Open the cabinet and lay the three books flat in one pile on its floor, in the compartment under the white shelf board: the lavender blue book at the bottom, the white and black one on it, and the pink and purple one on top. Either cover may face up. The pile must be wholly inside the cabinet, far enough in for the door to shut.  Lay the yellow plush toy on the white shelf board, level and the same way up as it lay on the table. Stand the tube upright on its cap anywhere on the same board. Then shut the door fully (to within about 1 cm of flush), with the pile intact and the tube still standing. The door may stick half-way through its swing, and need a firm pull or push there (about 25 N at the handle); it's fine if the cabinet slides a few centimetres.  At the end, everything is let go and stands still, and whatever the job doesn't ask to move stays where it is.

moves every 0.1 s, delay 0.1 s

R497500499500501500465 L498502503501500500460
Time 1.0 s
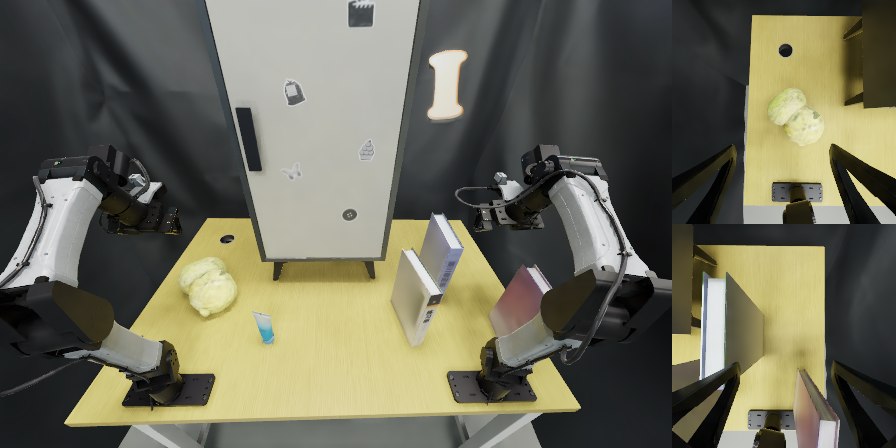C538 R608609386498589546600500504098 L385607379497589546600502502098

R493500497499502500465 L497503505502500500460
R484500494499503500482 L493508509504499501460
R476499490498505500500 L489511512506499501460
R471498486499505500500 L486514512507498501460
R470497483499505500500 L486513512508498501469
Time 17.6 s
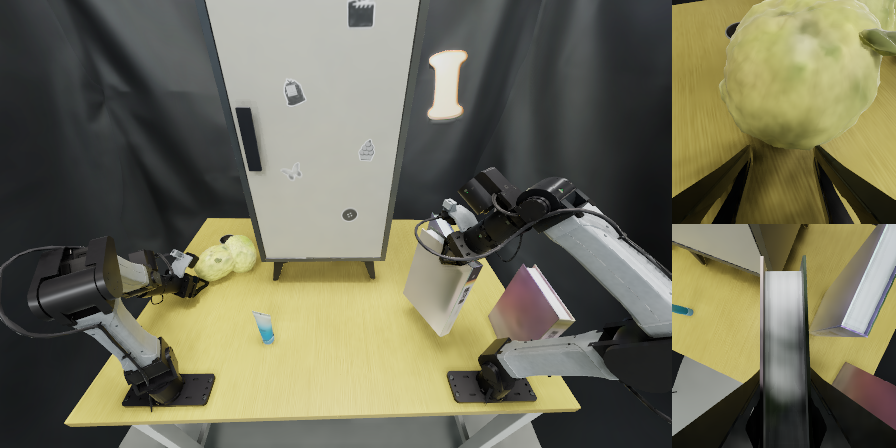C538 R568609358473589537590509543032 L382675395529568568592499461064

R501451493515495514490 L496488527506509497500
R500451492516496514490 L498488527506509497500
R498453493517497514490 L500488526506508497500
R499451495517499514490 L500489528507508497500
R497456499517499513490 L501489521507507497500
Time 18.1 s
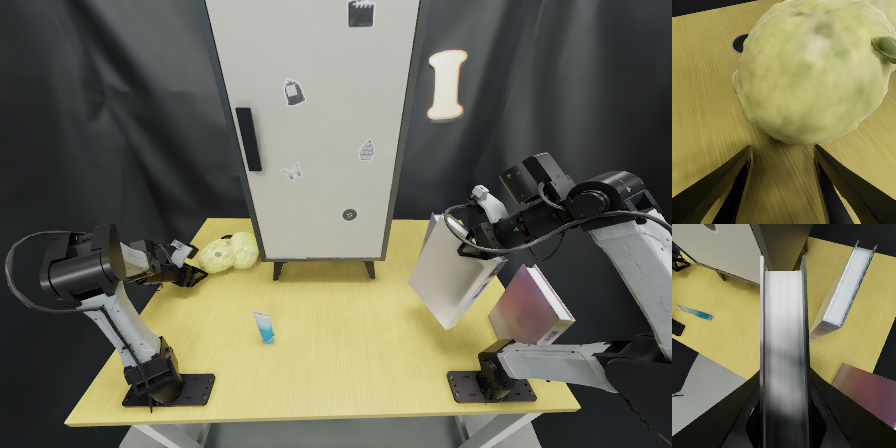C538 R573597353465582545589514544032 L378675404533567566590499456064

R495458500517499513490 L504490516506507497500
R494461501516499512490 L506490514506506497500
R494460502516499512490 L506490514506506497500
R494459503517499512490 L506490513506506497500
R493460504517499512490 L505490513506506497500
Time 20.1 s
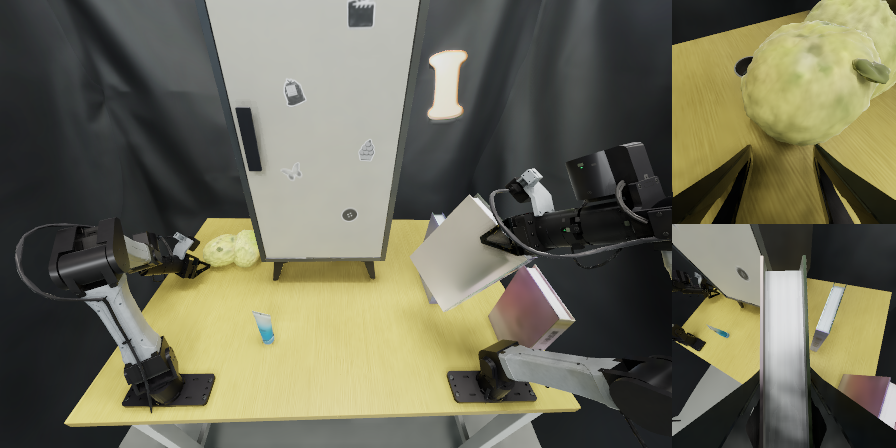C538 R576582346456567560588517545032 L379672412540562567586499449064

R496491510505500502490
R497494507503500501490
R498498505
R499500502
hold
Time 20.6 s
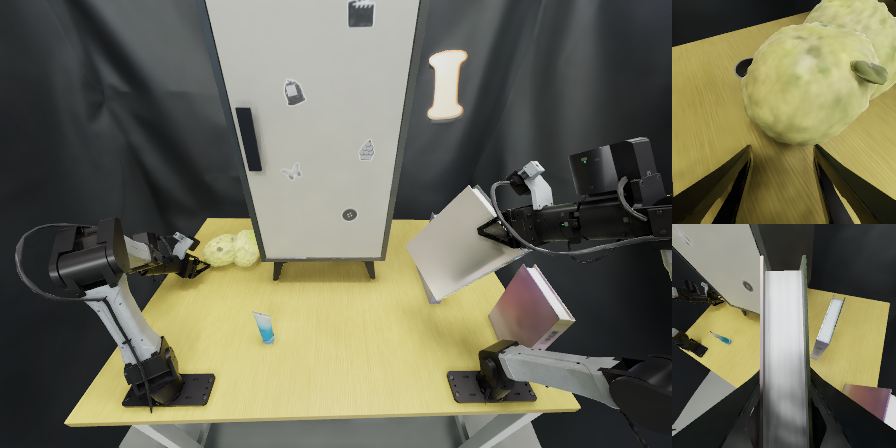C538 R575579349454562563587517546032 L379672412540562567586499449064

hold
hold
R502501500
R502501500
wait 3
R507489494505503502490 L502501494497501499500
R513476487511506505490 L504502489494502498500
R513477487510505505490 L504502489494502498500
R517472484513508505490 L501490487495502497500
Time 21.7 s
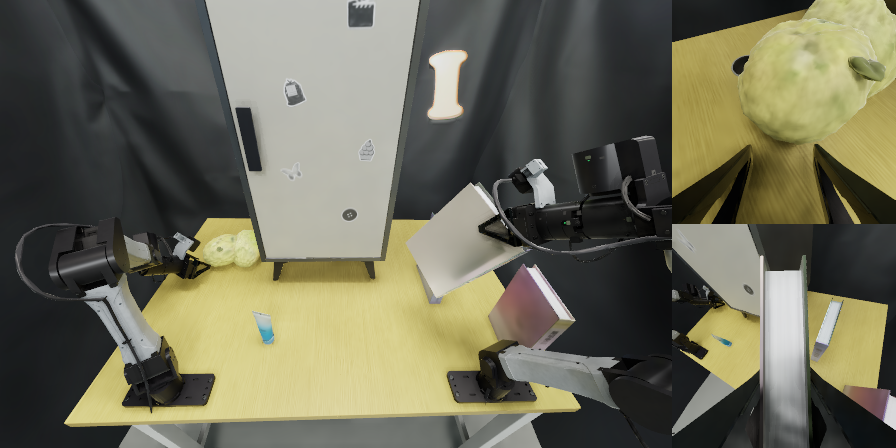C538 R575577348454560566588517545032 L379673411541563565586497448064

R520470481515509505490 L496479484496502497500
R523471481515511503490 L487466490499499497500
R522476484513511502490 L481457497502495498500
R521481488511512501490 L481458502503493498500
R524485489510514499490 L483459505503487495534
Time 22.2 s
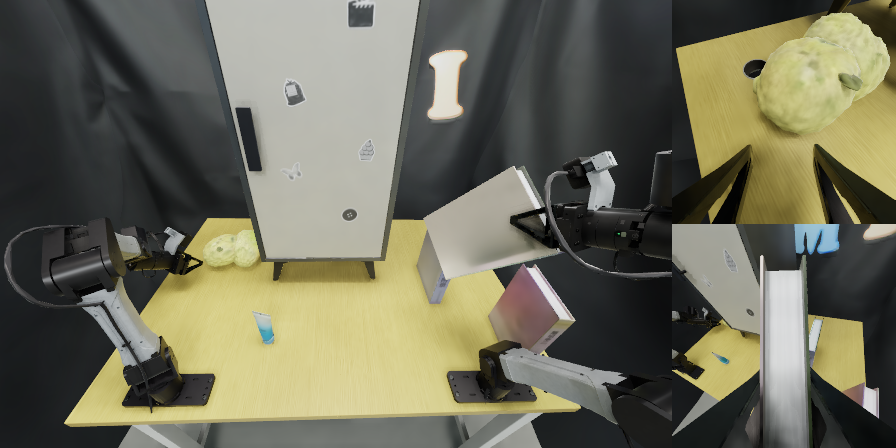C538 R583566341459543581591514539032 L374664410540564566587497450064

R527484489510516498490 L484460508503482492534
R521487492508512498490 L489470506502485493519
R523488493508514497490 L493472507503481492500
R526490495508516496490 L497475506503478491500
R528493497506519495490 L502477504503474489500
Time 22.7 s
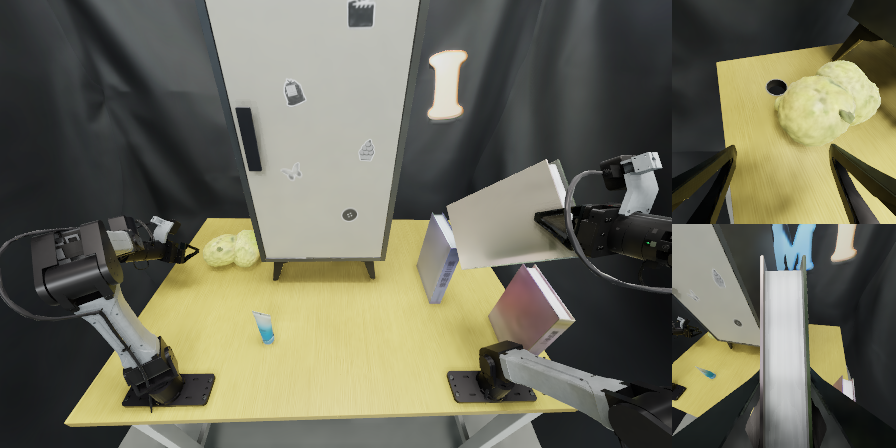C538 R590563337472536589596510526032 L371653412533559574594491466098

R531493500506521493490 L506480502504473487500
R529497506502520494490 L506486501504472486500
R526500511500519494490 L504489500504471485500
R521506520495517495490 L503492499505470485500
R518512529491516496490 L502492498506470485500
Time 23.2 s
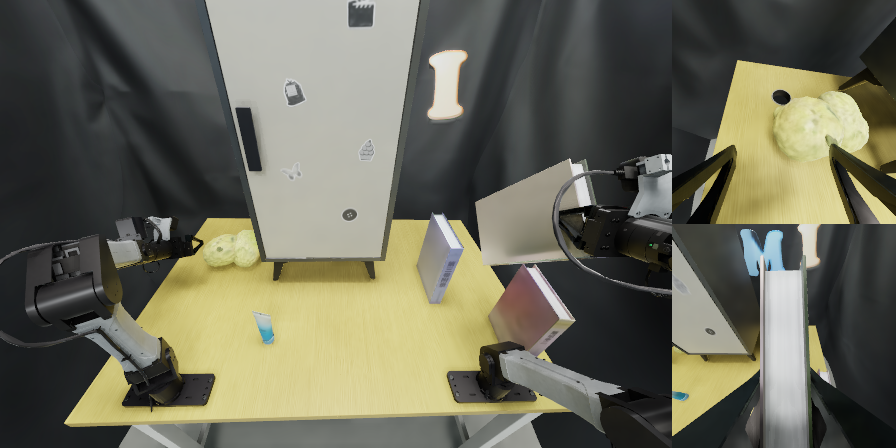C538 R598563338493535593600505505032 L376649412519553582597476493098

R514519540487514498490 L501494496507470485500
R511523546485512500490 L500494495508470485500
R509516535490510500490 L496493497508477490500
R509514532493510501490 L495494495508478490500
R510514531494510501490 L495494494509477489500
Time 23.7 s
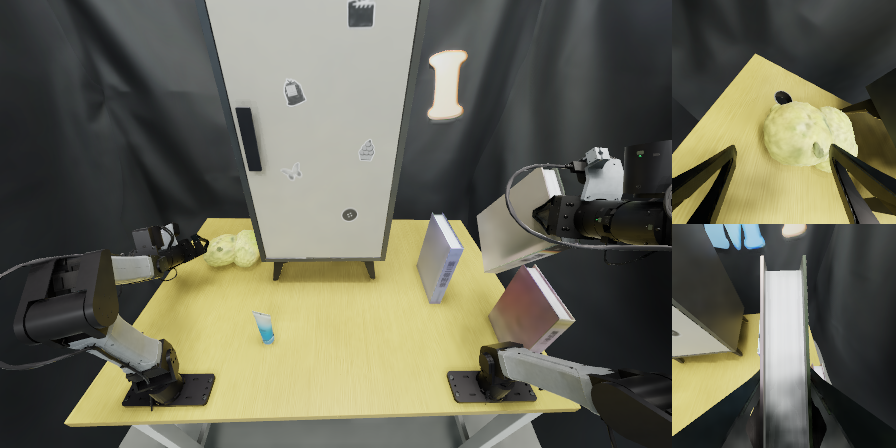C538 R600571351505553585600502493032 L380650409503549587589460519098

R509510526496508501490 L497496493508481491500
R506513533494505501490 L499497491508480490500
R503516538493503501490 L497496491509479489500
R502515534495502501490 L498496490509481490500
R505518534494503501490 L497497489509481489500
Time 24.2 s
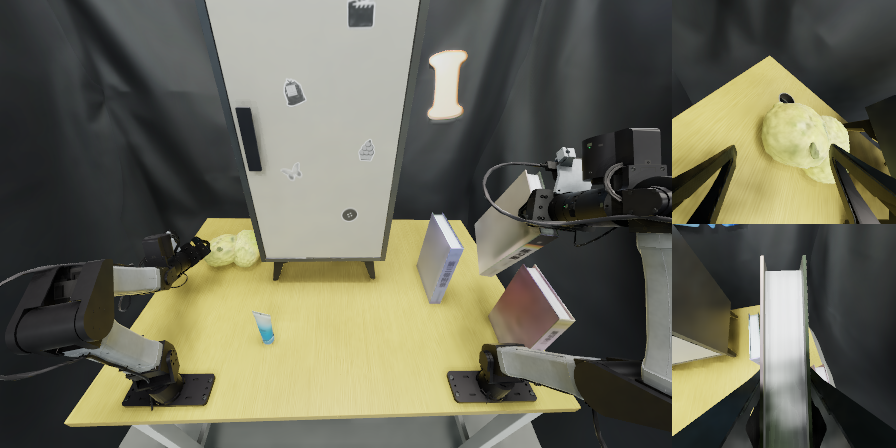C538 R603578361511563577599503484032 L383653406493545589578447534098

R507519533494504501490 L497497489510479488500
R507516528496504501490 L498497490510482489500
R508518527496504501490 L500497489511481487500
R509522528495504502490 L499497489512480486500
R509519524495504501490 L499495490511483488500
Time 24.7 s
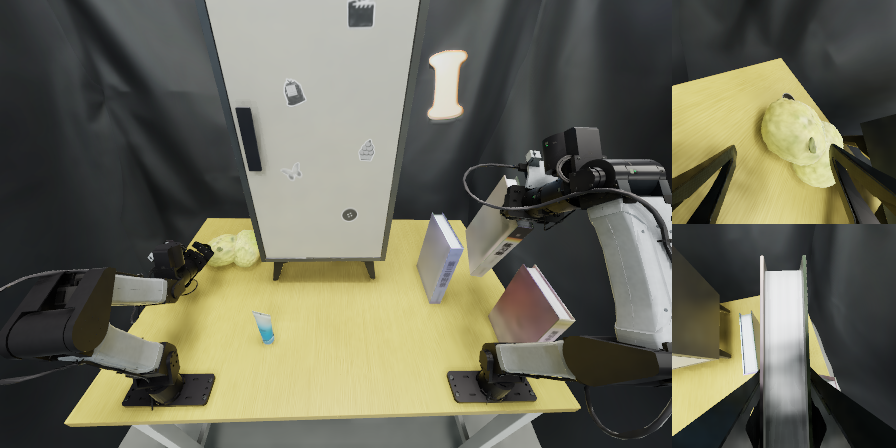C538 R604587375511571570598503481032 L386655402483542589562434542098

R510523526494504501490 L500495491512483486500
R511525526494503501490 L501495491513482485500
R511522520495503501490 L502496491512485487500
R513526520494503500490 L503499491512485485500
R513529520494502500490 L504501491512484483500
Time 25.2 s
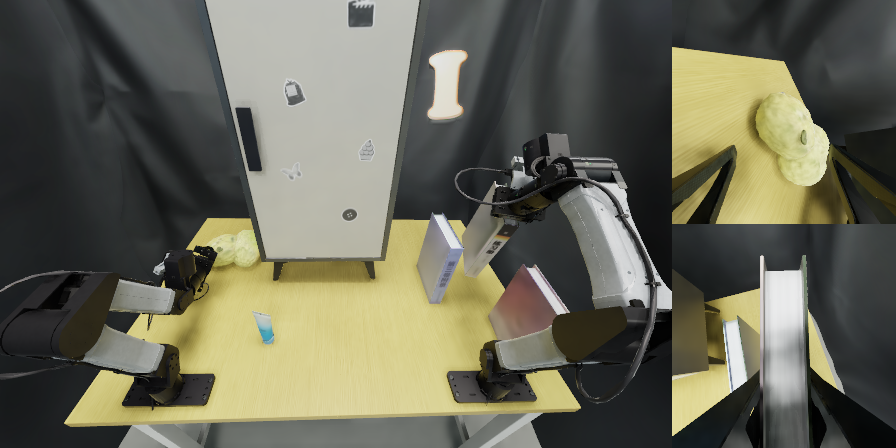C538 R607597386513577563597504476032 L391656400478536591544421542098

R512525516495502500490 L505502492510486485500
R515528515493502499490 L506502492511486484500
R518530514493502499490 L506501491512485482500
R516526510493501499490 L505502491510487484500
R518531508492502499490 L506503490510486482500
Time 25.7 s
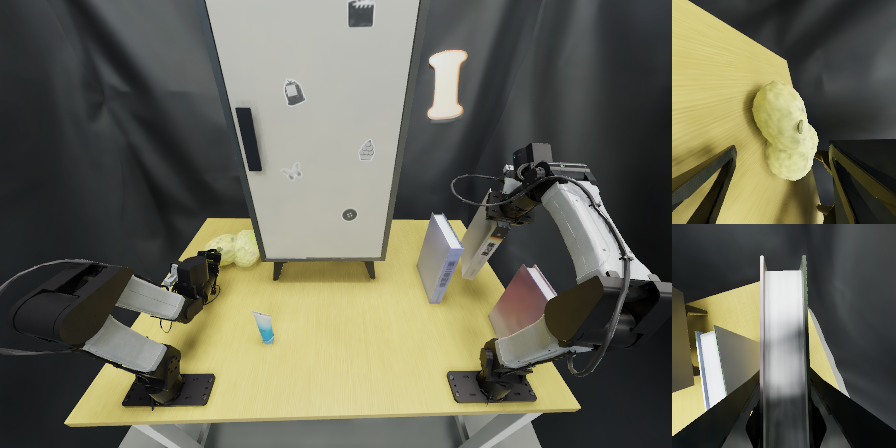C538 R612607394514580558596504472032 L398658398475532591523410538098

R518532505492502499490 L507503489511486481500
R515528501493501499490 L506505489509488484500
R512527497493501499490 L505508488507489486500
R508524493493500499490 L504507488507490488500
R507522491493500499490 L507508488506492489500
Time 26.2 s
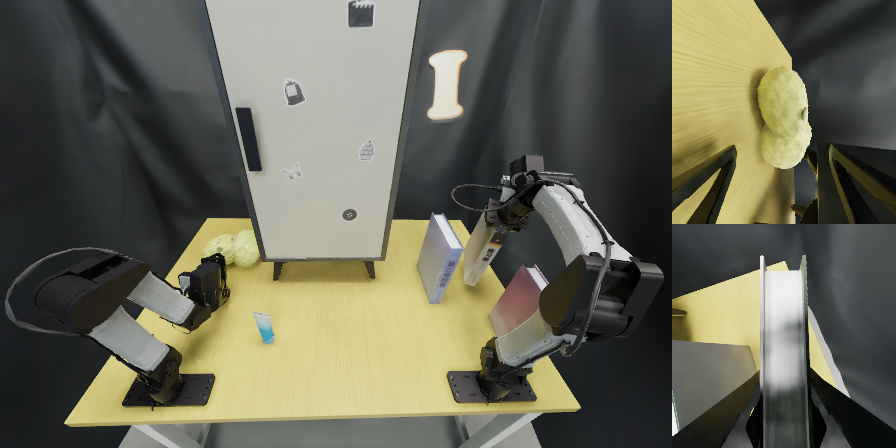C538 R618618399516583553595502469032 L404661396474530592503405531098

R505518490494500499490 L501506489504493492500
R503516489494500500490 L499503491503493495500
R502514488494500500490 L498503492502495497500
R501513487494500500490 L499507491500496499500
R501513486493500500490 L498508491500497500500
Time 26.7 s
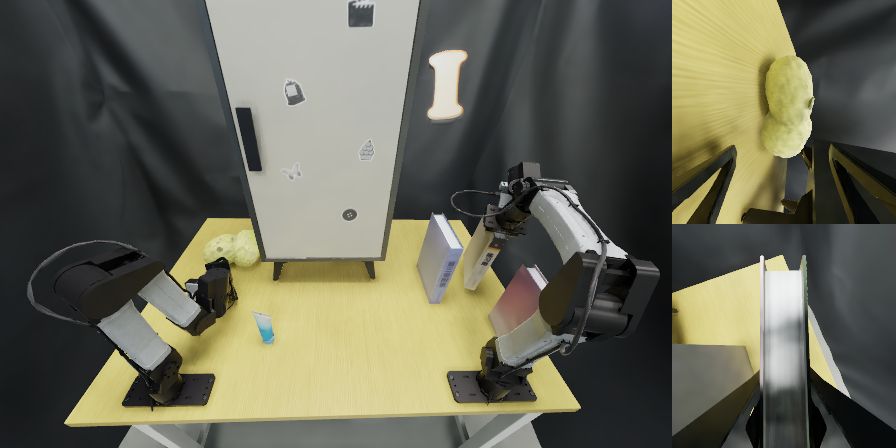C538 R619622399516584551595502468032 L409663394475529592493404529098

R501512485493500500490 L499508491500497500500
R501510485493500500490 L497506492500497500500
R501511485493500500490 L497504493500497501500
R500511484493500500490 L496504492499497501500
R500511484493500500490 L496505492499497502500
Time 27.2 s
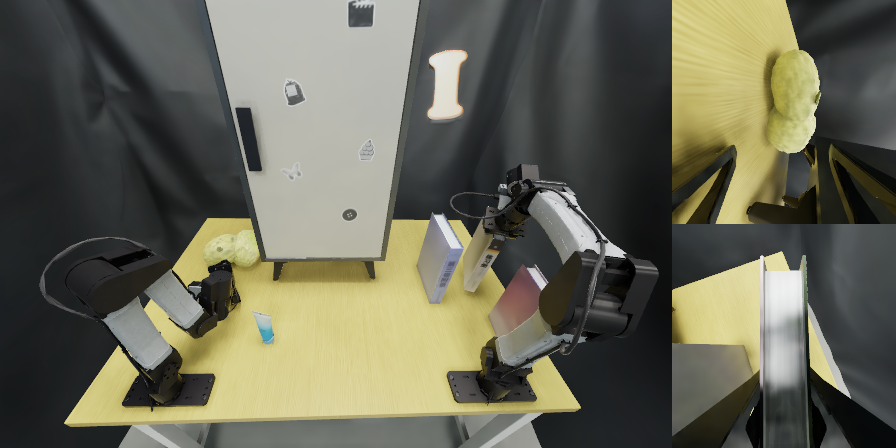C538 R619624399516585550595502468032 L411665393476530592493405529098

R500509484493500500490 L494505493499497502500
R500507485494500500490 L492505493499496502500
R500506485494500500490 L492504494499496502500
R500506485494500500490 L492503494499496502500
R500506485494500500490 L492503494499497502500
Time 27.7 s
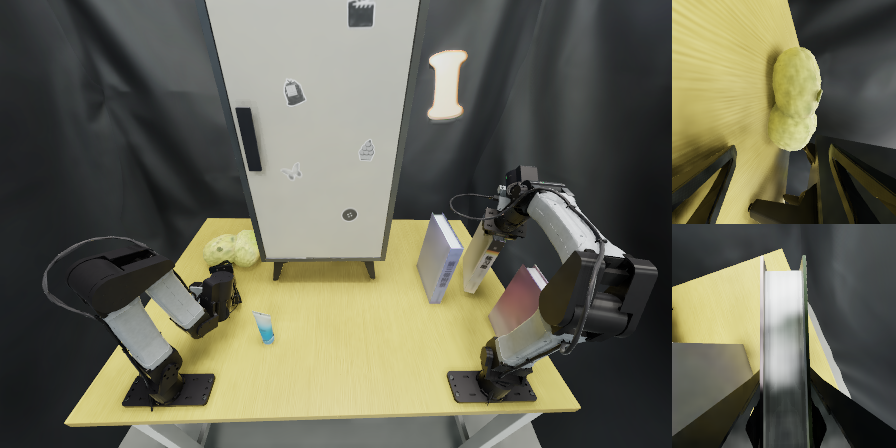C538 R619625399516585550595502468032 L411665393477530592493405529098

R500506485494500500490 L493503494499497502500
R499506486495499500490 L495502496
R499504488496499500490 L498500499
R499501492
R500497496
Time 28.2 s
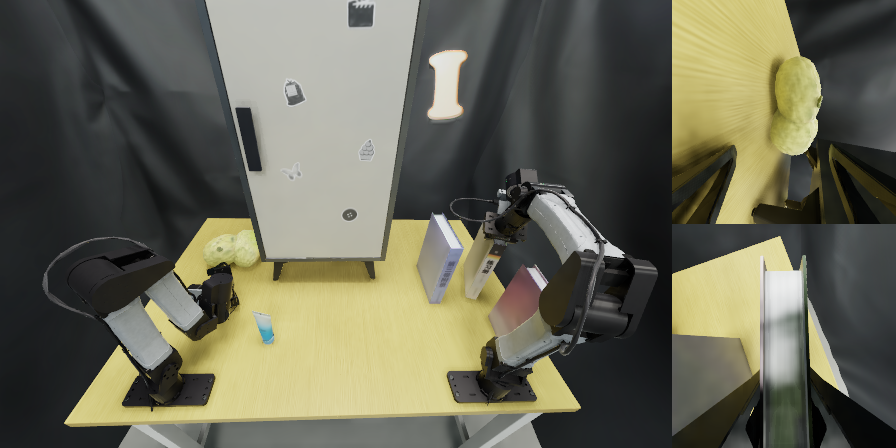C538 R619627395515588546595500468032 L409666391473530591493405530098

R500497499
R500497501
R500498501
R500498501
R500498501
R500498501
hold
R500498501
R500498501
R500498501
hold
R501500503
R501502504502500500490
R501507504
R501512504
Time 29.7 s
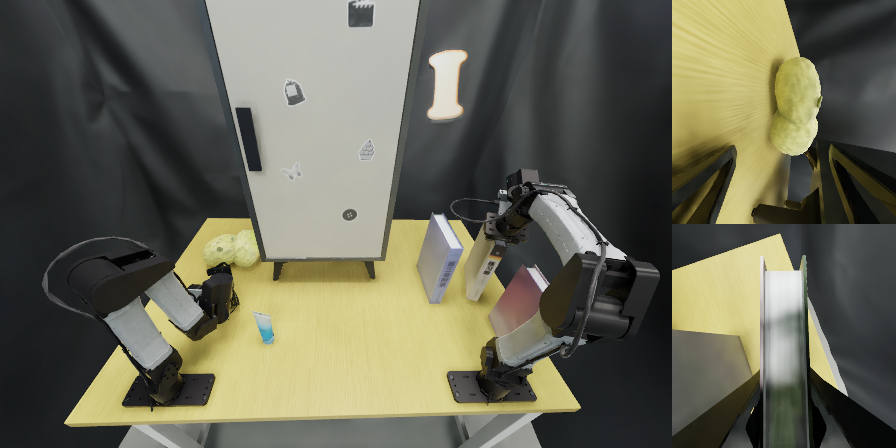C538 R619627395515588546595500469032 L409666391473530591493405530098

R500515502501501500490
R500516500499501500490
R500511501499500500530
R500507502500500500530
R500506502500500500526
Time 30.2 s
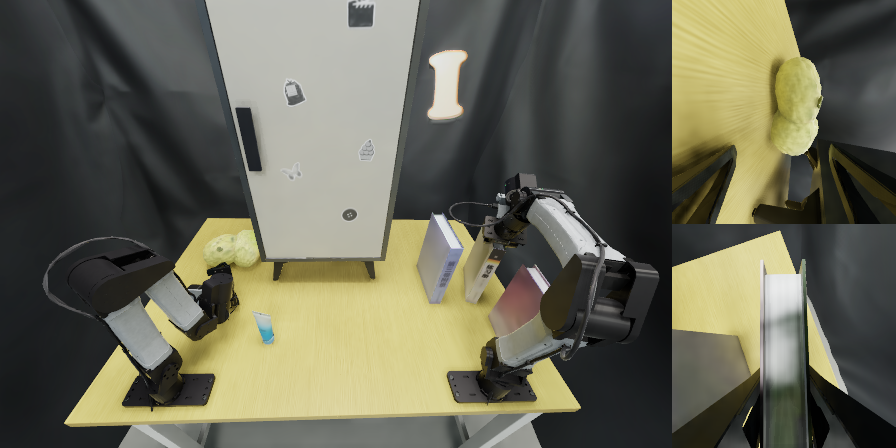C538 R619628395516586548595500469047 L409666391473530591493405530098

R499515495495500501500
R498522492491501502500
R498525491489501503500
R498525490489500503500
R498524490489500503500
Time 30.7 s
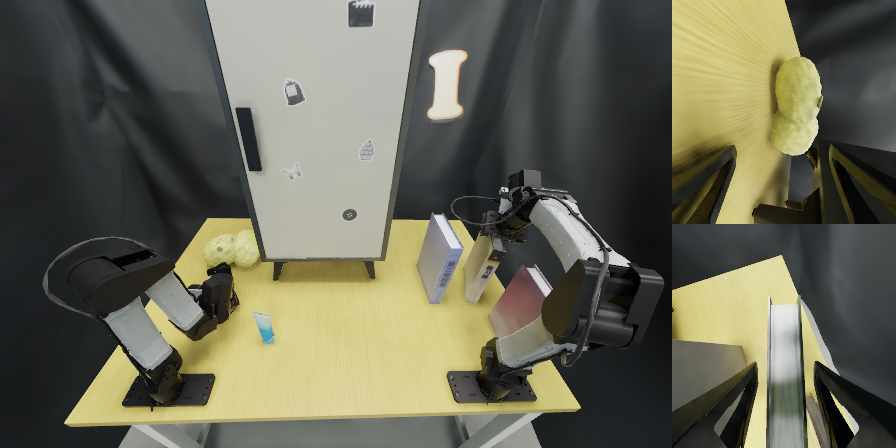C538 R620625397517583553595501469060 L409666391473531591493405530098

R496520486489500503500
R496513483490500502500
R496498483492500502500
R496487483493500502500
R496471487497501501500
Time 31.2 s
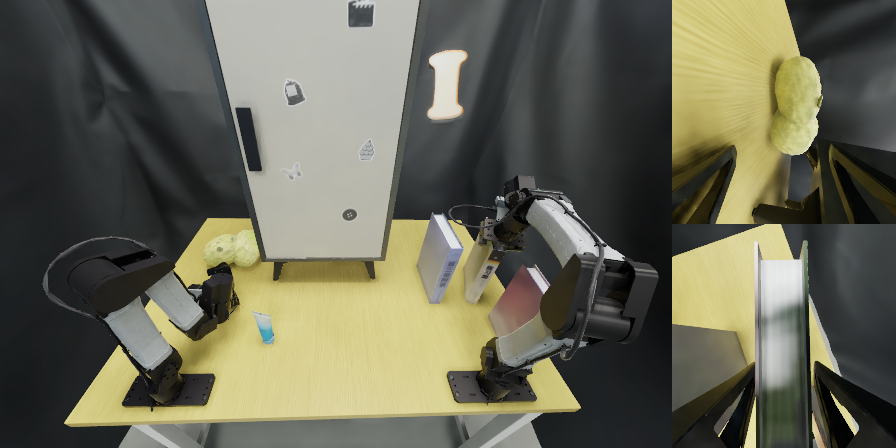C538 R619631392514590542595500469060 L409666391473530591493405530098

R497461491
R496459496503502500500
R496460500505503500500
R487464504508502500486
R477465508510500501486
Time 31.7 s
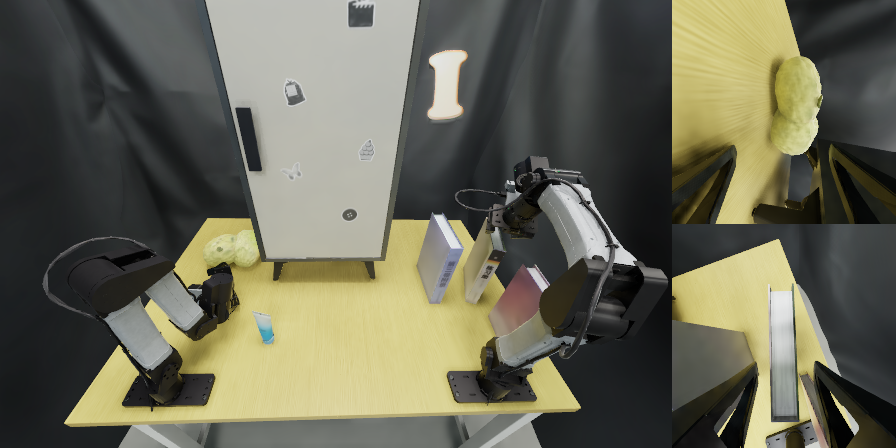C538 R618616391515588545594501467057 L409666391473530591493405530098

R478474507508499501492
R475473506510498501500
R471472504511497501500
R470472503512497501500
R469466503514496501500
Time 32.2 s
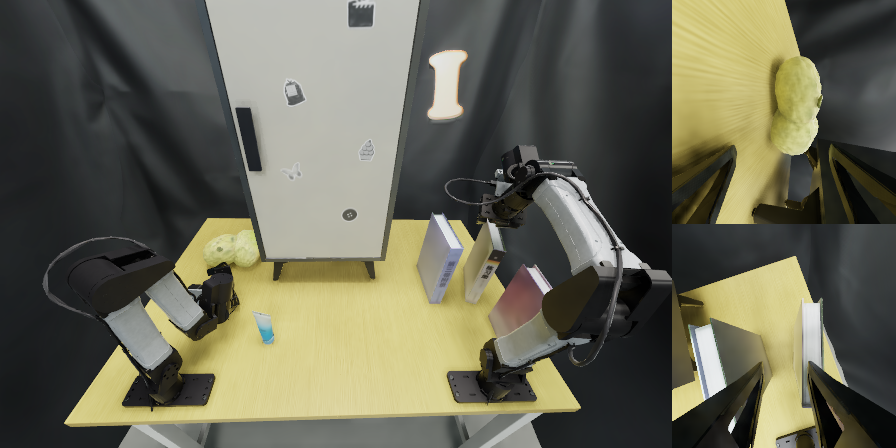C538 R607610394511585552596504473047 L409666391473530591493405530098

R469462503516497501500
R472464504516497501500
R471463504517497502500
R470462503518497503500
R474464504516497503500
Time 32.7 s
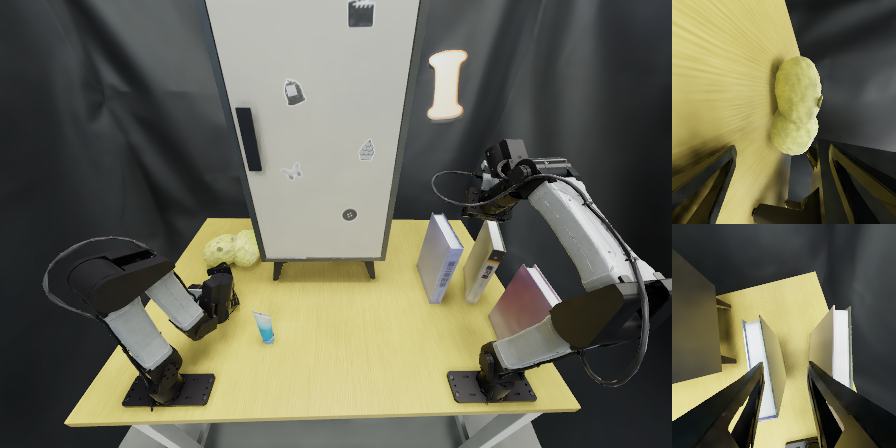C538 R594602394505578562598508482047 L409666391473530591493405530098

R473461503517496503500
R471459502518496503500
R474462502517496503500
R473459500518496504500
R473457500519497505500
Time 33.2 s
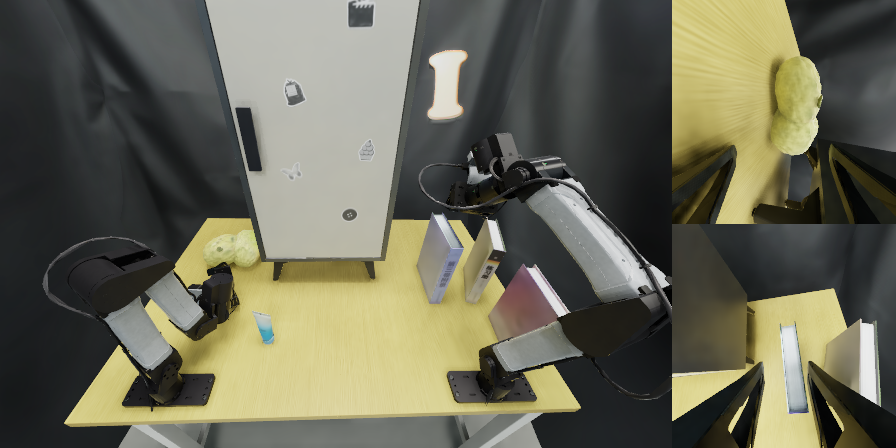C538 R581595394497570571599511493047 L409666391473530591493405530098

R474460499518497505500
R474458499518496506500
R473455498519496507500
R476457498518497506500
R474455497519496507500
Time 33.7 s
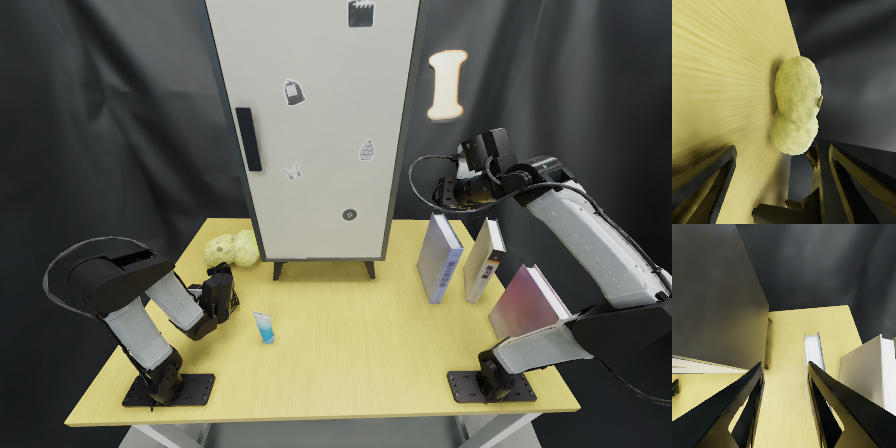C538 R569587392488560579599514505047 L409666391473530591493405530098

R473453496519496508500
R475455496518496508500
R474453495519496509500
R473452495519496509500
R473453494518496509500
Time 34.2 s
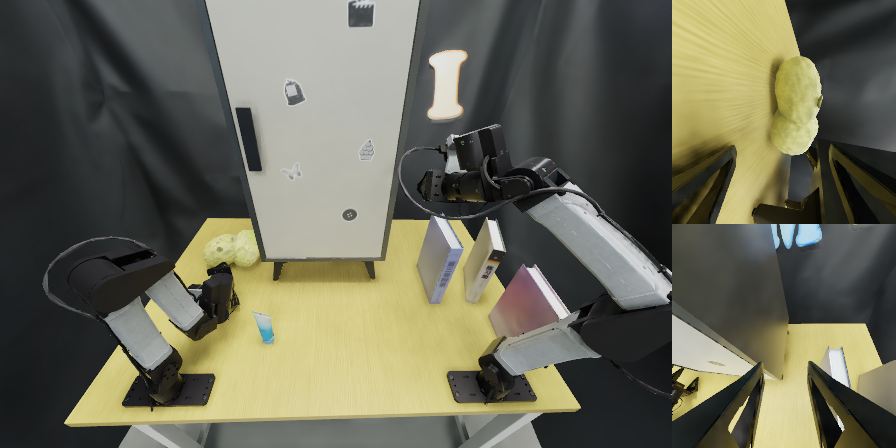C538 R556578390478548585597516517047 L409666391473530591493405530098

R472451494519496510500 L499501499
R471450496519496510500
R466451496519495510500 L499502499499500500500
R477459499515497508500
R475461498515497508500 L498502497498500501500
